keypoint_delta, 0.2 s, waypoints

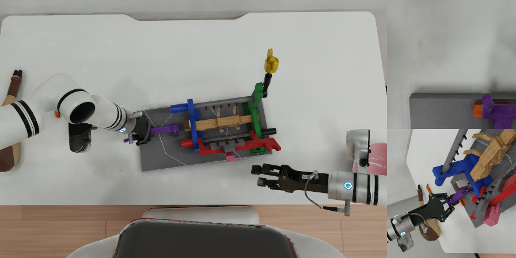R 140 672 41, -89 43 14, 36 86 -37, 58. L -138 804 172, 25 97 3, -14 0 99, 16. Camera 861, -2 98 22, 100 2 0

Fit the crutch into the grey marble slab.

R501501499499495502502503499 L499505500501501494500501505
